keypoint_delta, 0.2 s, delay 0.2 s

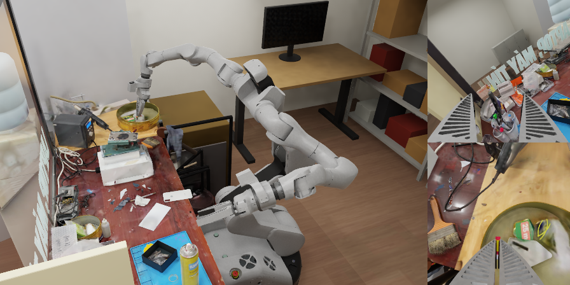R -464 1166 2014, -24 95 -18, -53 3 85, 4. L -39 866 847, -94 29 -18, 0 52 85, 98. Base. Camera 1275, 0 56 83, 100 0 0

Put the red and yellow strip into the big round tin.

R505497520492498502492495492 L500500500500502504500498496 B500500500
